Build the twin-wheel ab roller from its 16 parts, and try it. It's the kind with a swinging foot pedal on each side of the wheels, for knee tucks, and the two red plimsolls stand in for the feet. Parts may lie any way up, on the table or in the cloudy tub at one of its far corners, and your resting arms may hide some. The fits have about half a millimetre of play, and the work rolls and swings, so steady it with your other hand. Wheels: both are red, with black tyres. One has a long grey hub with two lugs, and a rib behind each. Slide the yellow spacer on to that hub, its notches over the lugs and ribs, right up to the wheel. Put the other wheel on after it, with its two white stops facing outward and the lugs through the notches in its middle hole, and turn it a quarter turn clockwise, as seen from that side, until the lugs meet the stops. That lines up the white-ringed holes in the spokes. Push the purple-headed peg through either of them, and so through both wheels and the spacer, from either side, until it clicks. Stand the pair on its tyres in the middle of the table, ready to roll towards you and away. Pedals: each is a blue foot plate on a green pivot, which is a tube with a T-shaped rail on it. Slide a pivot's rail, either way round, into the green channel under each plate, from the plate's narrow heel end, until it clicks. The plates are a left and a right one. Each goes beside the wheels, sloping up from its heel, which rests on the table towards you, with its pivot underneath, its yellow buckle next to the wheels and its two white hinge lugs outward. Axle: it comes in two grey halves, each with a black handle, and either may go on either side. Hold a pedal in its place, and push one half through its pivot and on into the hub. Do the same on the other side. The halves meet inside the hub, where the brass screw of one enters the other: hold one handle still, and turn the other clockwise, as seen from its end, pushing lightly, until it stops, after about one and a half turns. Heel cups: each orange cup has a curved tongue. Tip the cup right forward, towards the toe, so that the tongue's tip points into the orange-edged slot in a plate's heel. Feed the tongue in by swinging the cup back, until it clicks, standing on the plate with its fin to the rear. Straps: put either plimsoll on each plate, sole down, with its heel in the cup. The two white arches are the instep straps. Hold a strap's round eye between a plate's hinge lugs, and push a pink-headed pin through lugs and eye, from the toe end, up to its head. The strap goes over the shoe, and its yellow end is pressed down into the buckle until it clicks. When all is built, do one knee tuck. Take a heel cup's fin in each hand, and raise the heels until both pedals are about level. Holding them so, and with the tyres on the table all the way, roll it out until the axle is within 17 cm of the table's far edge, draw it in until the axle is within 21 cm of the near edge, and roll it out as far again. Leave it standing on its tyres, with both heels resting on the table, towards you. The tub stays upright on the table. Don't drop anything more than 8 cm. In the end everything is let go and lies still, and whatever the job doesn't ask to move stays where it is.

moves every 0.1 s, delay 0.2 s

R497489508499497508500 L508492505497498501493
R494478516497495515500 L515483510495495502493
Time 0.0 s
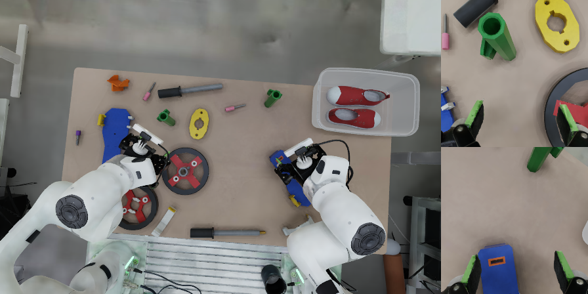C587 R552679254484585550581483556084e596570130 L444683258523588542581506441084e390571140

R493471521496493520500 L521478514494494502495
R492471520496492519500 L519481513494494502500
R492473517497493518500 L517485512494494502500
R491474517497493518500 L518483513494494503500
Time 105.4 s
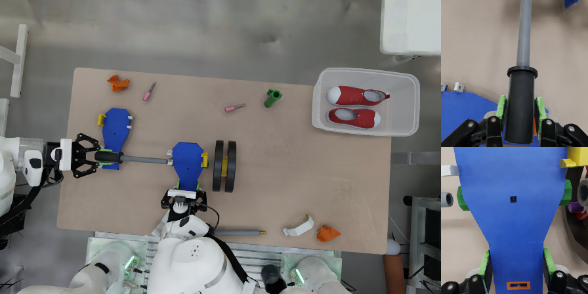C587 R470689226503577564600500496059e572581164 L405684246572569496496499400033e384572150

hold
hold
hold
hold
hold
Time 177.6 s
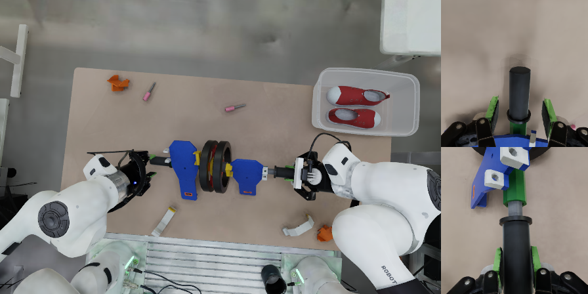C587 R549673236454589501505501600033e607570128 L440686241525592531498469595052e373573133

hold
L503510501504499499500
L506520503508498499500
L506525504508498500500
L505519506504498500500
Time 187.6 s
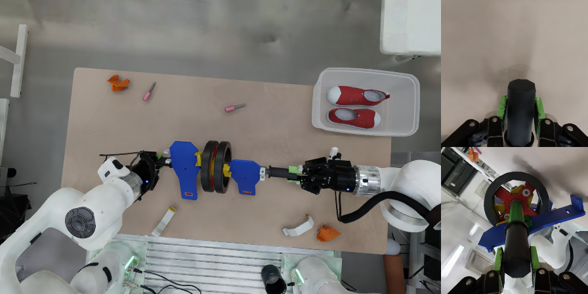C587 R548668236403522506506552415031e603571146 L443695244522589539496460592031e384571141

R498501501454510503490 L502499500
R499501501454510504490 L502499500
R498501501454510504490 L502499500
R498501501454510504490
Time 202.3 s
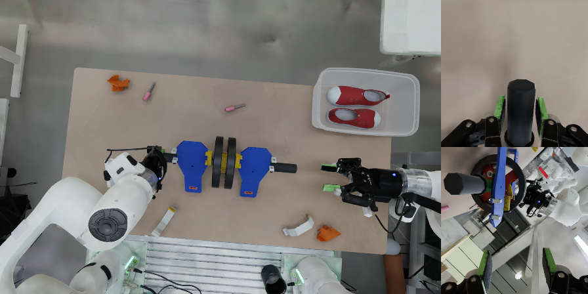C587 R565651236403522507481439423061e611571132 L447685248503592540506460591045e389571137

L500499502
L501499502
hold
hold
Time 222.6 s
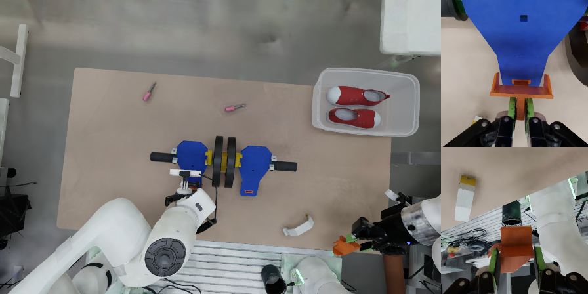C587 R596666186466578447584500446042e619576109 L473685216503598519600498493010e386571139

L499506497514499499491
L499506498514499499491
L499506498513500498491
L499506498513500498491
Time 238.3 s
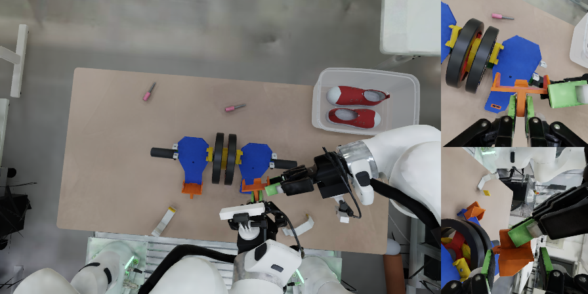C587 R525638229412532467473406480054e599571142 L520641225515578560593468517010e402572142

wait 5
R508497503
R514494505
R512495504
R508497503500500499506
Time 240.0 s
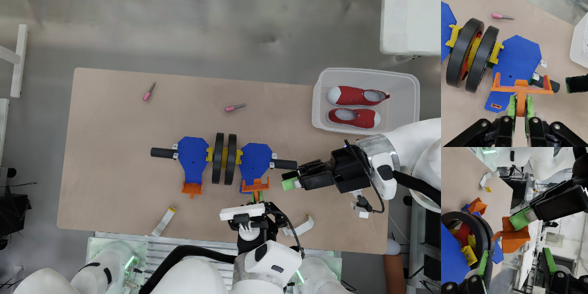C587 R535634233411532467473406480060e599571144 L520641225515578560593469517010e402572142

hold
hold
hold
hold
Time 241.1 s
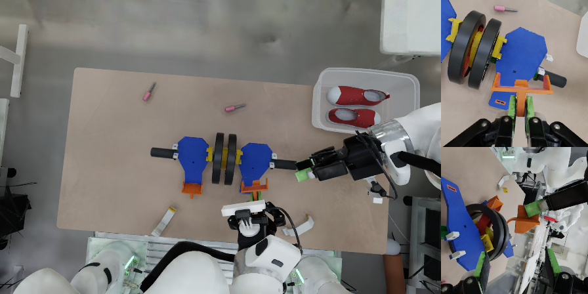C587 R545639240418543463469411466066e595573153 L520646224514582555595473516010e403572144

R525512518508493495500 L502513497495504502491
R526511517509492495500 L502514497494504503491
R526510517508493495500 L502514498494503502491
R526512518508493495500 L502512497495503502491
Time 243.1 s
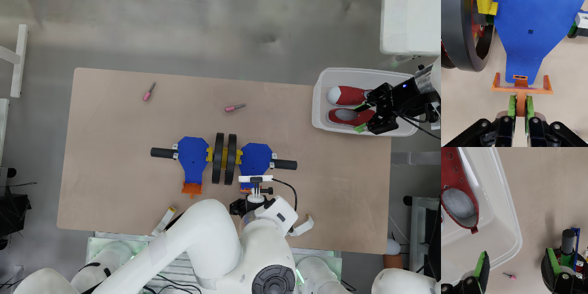C587 R599665278463589473479464409067e591591184 L521672217506598519600494501010e413576156

R523511517508494495500 L501512498495503502491
R513506510505497497500 L501507499497502501491
R511504508504497498500 L501505498497501501491
R512505508504496498500 L501505498497502502491
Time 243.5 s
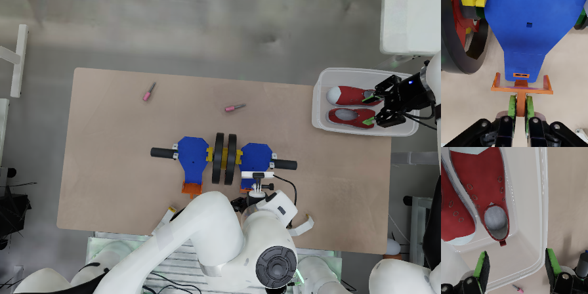C587 R608669285471594480485474405067e592593186 L520676216504599513600496497010e415577159

R514506509504497498500 L502507499497502502491
R510505507503498498500 L502506500
R508503505503498498500 L501504499498501500491
R506502505503498499500 L500503499
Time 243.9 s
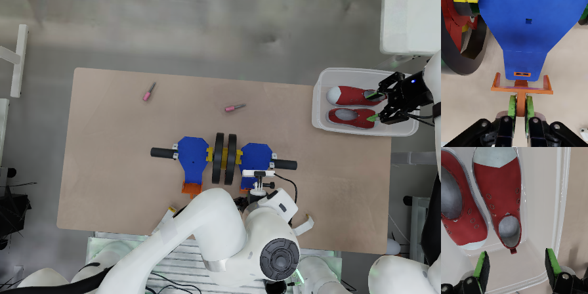C587 R612671288475595483489480403067e592593187 L521678216502600509600498496010e417578160

R506503504502498499500 L500504499498501501491
R506503504502498499500 L501504499
R506503505502499499500 L502504499
R505501504502499499500 L502503499499501500491
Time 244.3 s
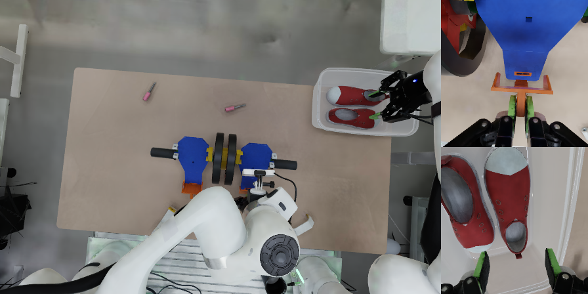C587 R615672290477596485491483402067e592594187 L520679215501600507600499495010e417578161

R503500502 L501502499
L501502499
hold
hold
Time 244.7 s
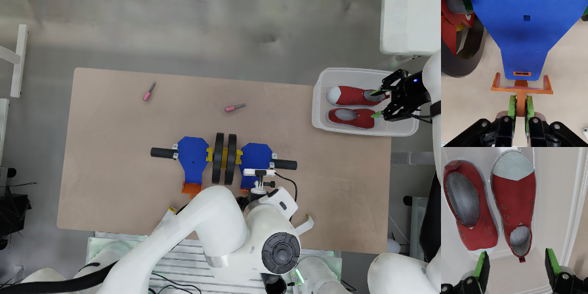C587 R616673291478597486492484402067e592594188 L521680215501600507600499494010e418579162

L501504502
L501506504
L502506506
L501505506
L501504505
L501504504502500500491
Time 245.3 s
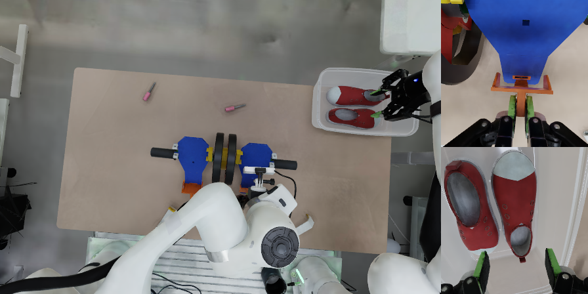C587 R616673291478597486492484402067e592594188 L521682217501600506600499494010e419579163

L501504501508500499491
L500505497512500499491
L498505494514500499491
L497504496514499499491
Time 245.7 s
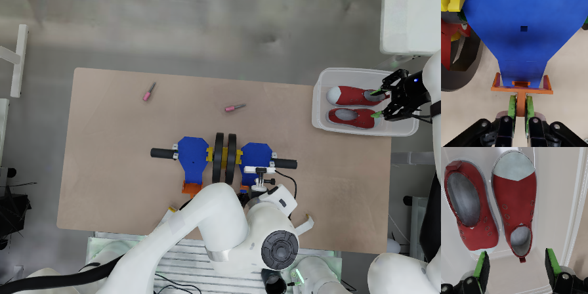C587 R616673291478597486492484402067e592594188 L522683217502599516600499493010e418579162

L498506498514499499491
L498506497514500499491
L499505497513500498491
L499505497513500498491
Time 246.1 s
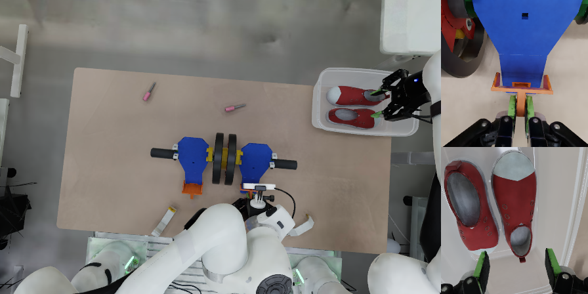C587 R616673291478597486492484402067e592594188 L521685216503594535600500494010e417577157

L498505498514500499491
L499505498514499499491
L499505498514499498491
L500506499513500498491
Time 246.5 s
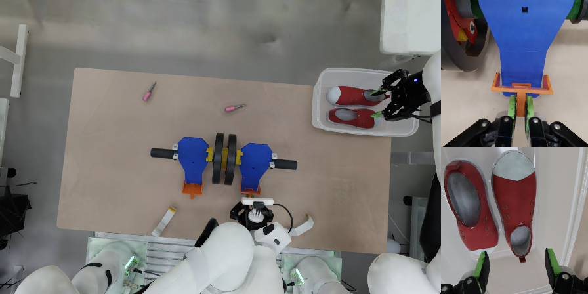C587 R616673291478597486492484402067e592594188 L521686214504585553600499494010e417577155

L499506499513500499491
L500506499513500499491
L500507499514500499491
L500507500514500498491
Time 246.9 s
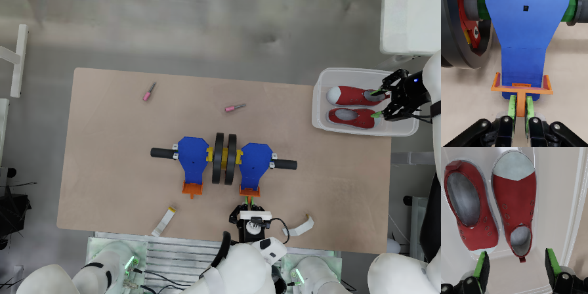C587 R616673291478597487492484402067e592594188 L521688214505573568600499494010e420578154

L500506500511500499491
L500506500508500499491
L500505501506500499491
L500506501506500499491
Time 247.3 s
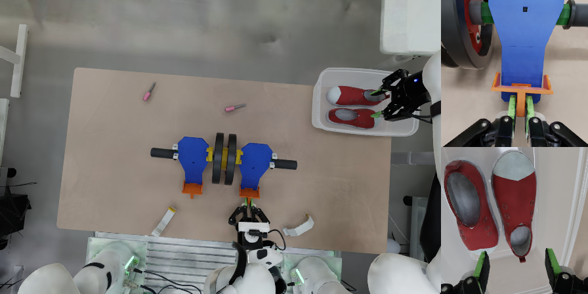C587 R616673291478597487492484402067e592594188 L521690214506560580600499494010e424579154

L500505501504500500491
L500504500
L500503501501500500491
L500503501502500499491
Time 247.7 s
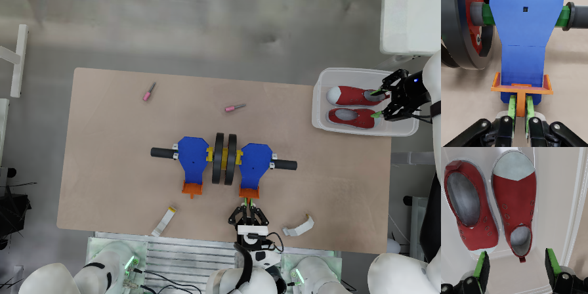C587 R616673291478597487492484402067e592594188 L521692214506555583600499493010e426580155

L500504501
L500505500502500500491
L500505500
L500505500502500500491
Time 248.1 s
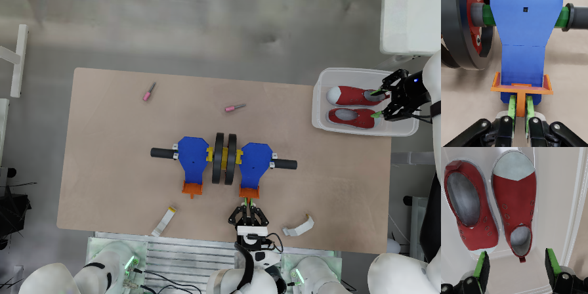C587 R616673291478597487492484402067e592594188 L521692214506553584600499493010e427581155

L500505501502500500491
L500505501
L500505501
L500504501
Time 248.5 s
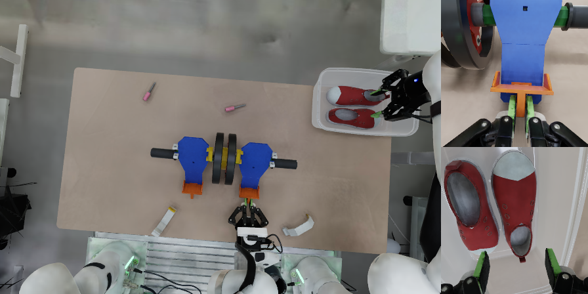C587 R616673291478597487492484402067e592594188 L521693214506551586600499493010e428581155

L500503501
L500503501
L500503501
L500502500
L500501500
hold
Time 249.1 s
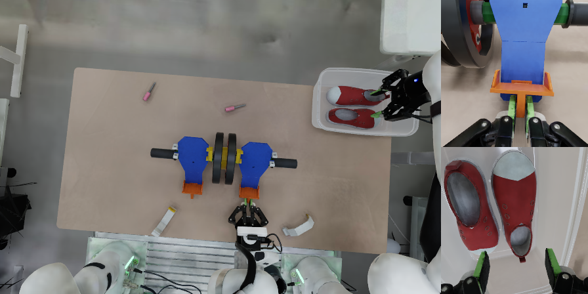C587 R616673291478597487492484402067e592594188 L521694215506551586600499493010e428582155

hold
L500502500497500500491
L500502501496499500491
L500502501495500501491
L500501501495500501491
L499501500495500501491
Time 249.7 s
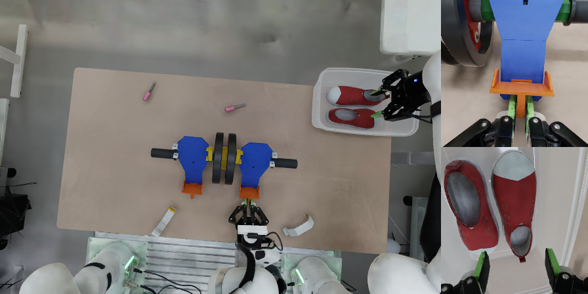C587 R616673291478597487492484402067e592594188 L521694215506554584600499494010e428581155

L499501500497500501491
hold
hold
hold
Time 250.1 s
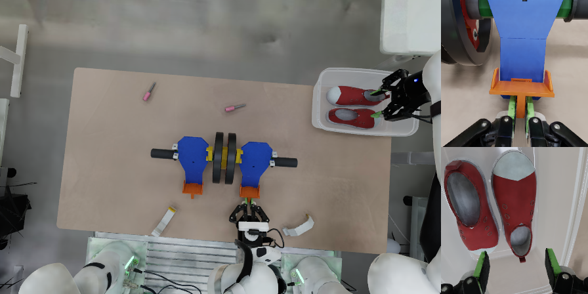C587 R616673291478597487492484402067e592594188 L521694215506558581600499494010e427581156

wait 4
L499501500500500500514
L499501500500500500510
L499501500500500500510
hold
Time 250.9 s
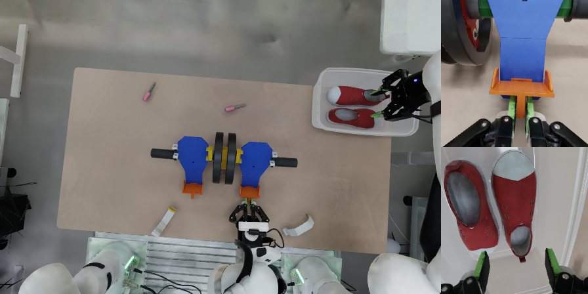C587 R616673291478597487492484402067e592594188 L521695215505558581600499494018e427581156

L500497500
L500498499
hold
hold
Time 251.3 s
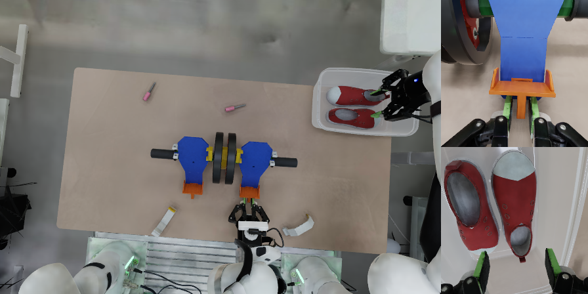C587 R616673291478597487492484402067e592594188 L521695215506558581600499494019e427581156

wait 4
L499495494
L499490488
L499481485500500500511
L499477488500500500511
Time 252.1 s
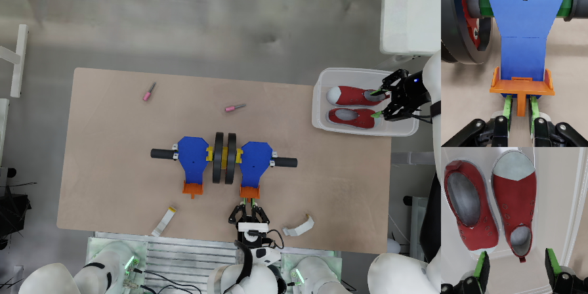C587 R616673291478597487492484402067e592594188 L521692213506558581600498494019e425580154

L499467493499500501508
L498460495
L499473497
L499494498
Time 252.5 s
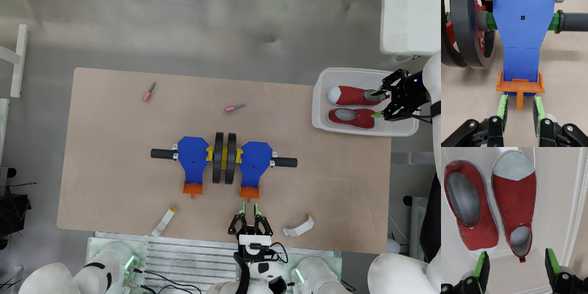C587 R616673291478597487492484402067e592594188 L521679209506558581600499493031e420577151

L500509500
L502503501
L502497501
hold
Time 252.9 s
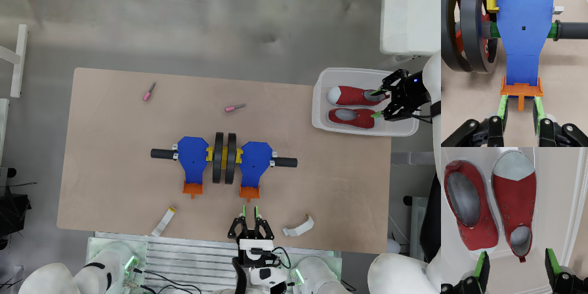C587 R616673291478597487492484402067e592594188 L521677209506558581600499494030e418576149

L499501499
L499500500
hold
hold
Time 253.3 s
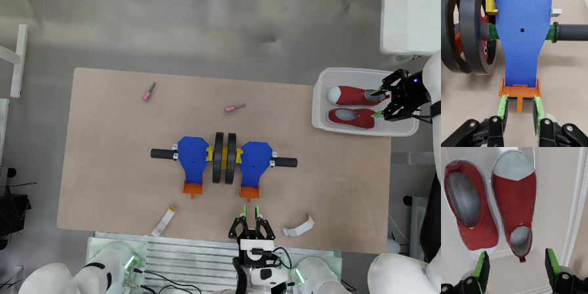C587 R616673291478597487492484402067e592595188 L521677209506558581600499494030e417576149

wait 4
R494513498497500500500
R488526497494500500500
R488532497495500500500
R492527498
R495518496
R494518495
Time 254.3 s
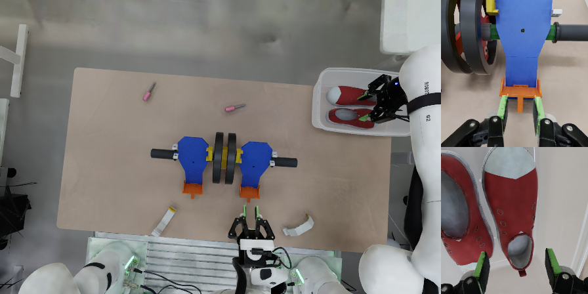C587 R612684289478596481492479403067e590597191 L521677209506558581600499494030e417576149

R495516497
R496514498
R497511498
R497512498
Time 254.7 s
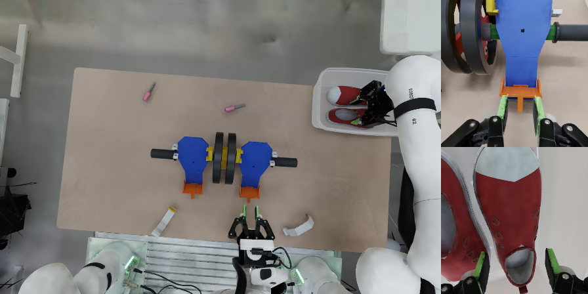C587 R610691288478596481492479403067e588597190 L521677209506558581600499494030e417576149

R497512498
R497512499
R498508500500500501460
R499504501500499500460
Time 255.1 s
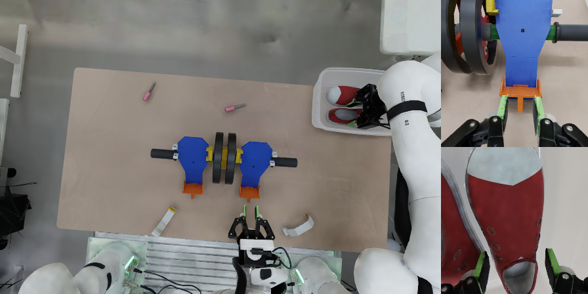C587 R609695286478596481492479403067e588597190 L521677209506558581600499494030e417576149

R499502500500499500460
R499503498499500500460
R499503498499500500460
R499503498499500500460
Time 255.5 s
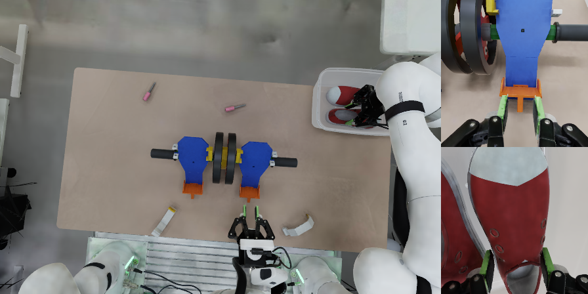C587 R609696287478596482493480402056e588597190 L521677209506558581600499494030e417576149

R499503498
R499503498
R499503498
R499503498
R499495498
R499488498
R499472499
R500460499
R500453498
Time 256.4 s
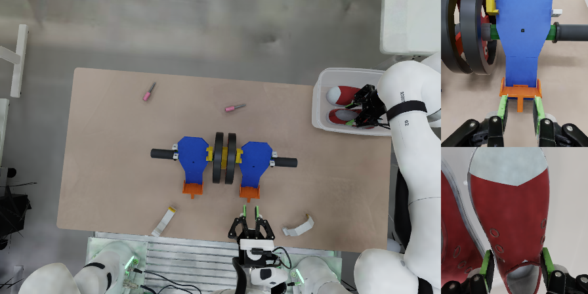C587 R609691287477596481493479402056e588596189 L521677209506558581600499494030e417576149

R501453498
R501452500
R501452500
R501472499
